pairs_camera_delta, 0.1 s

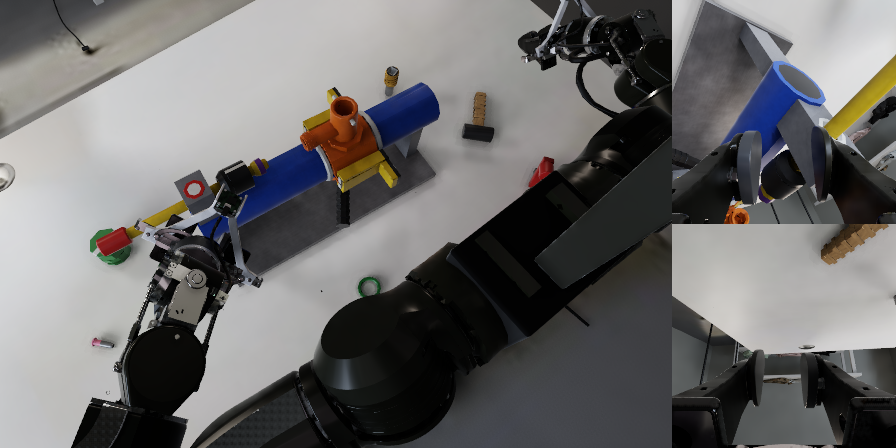R 369 -346 887, -35 -40 85, -89 41 -17, 35. L -179 18 660, -16 -26 95, -84 -47 -27, 35. Camera 852, 0 -37 -93

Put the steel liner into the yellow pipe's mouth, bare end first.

R: rotation rx=+0.0 ry=-0.1 rz=+0.0 grip=-1 | L: position x=-1 y=+2 z=+2 rotation rx=-0.4 ry=+0.4 rz=-0.2 grip=+1
